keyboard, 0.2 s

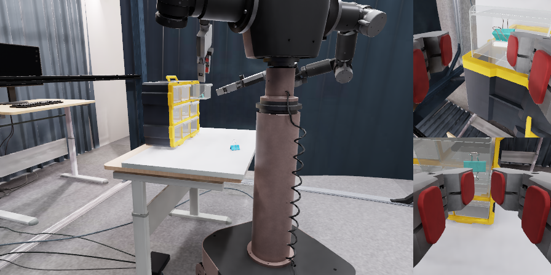R 65 107 1579, -93 34 15, 17 1 99, 26. L -15 16 1559, -2 83 55, -29 53 -80, 73. Camera 355, 0 23 97, 100 0 0

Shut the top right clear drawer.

L> a2 r1 s11 e1 j1 x2
